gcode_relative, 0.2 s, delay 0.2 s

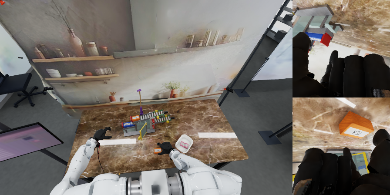R 326 -100 52, 1 72 -69, -100 1 0, 60, tips -13 -101 214, 0 -185 202, -24 -127 100, -12 -129 91, 9 -120 82. L 462 347 145, 15 -80 -58, 98 19 0, 55, tips -41 110 206, -25 174 201, -28 125 101, -16 122 93, 2 118 86. Camera -85 28 1237, 66 -3 -75, -7 -100 -2

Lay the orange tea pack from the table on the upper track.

T1 G91 G1 X0.4 Y1.6 Z-12.2 A-0.5 B0.5 C0.6 S59.2
T2 G91 G1 X0.0 Y0.0 Z0.0 A0.0 B0.0 C0.0 S56.5
